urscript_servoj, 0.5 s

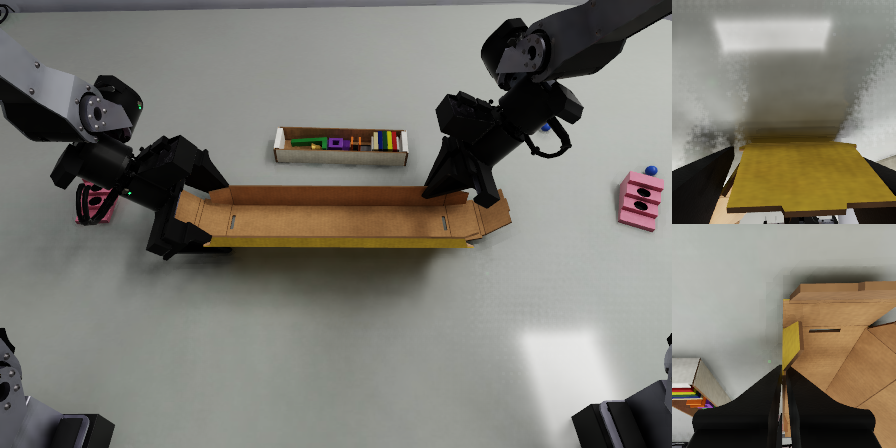R joints 11 113 61 -31 -33 -74, 317 -127 32, -1 55 -84, -100 2 3, 2. L joints -3 111 47 -21 44 85, 284 150 13, 2 -70 -71, 100 0 3, 83. Camera -88 8 471, 62 -1 -78, -2 -100 0
servoj([0.1982, 1.9776, 1.0571, -0.5388, -0.5739, -1.3001]) # right
rq_move(248) # right
servoj([-0.0521, 1.9312, 0.8185, -0.3609, 0.7654, 1.4885]) # left
rq_move(14) # left

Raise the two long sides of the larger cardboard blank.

servoj([0.1992, 1.9867, 1.0575, -0.5505, -0.5775, -1.3151]) # right
rq_move(255) # right
servoj([-0.0567, 1.9374, 0.8127, -0.3652, 0.7679, 1.4870]) # left
rq_move(89) # left
